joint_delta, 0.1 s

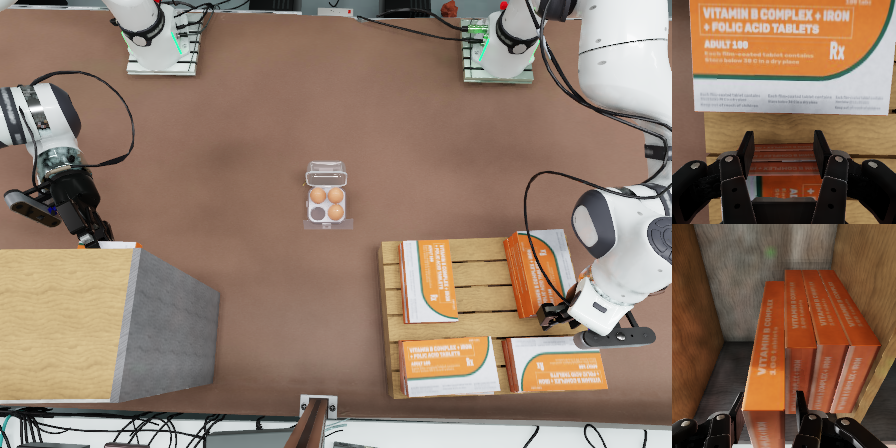R joints 8 14 -9 -129 142 118 -67, 703 -401 310, 85 53 0, 0 0 -100, 44. L joints -17 45 22 -79 -19 134 3, 798 505 169, 25 2 -97, 7 -100 0, 57. Camera 876 35 1040, -32 0 -95, -2 100 0

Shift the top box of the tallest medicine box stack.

R499499501502497502507499 L504499497503496498505501
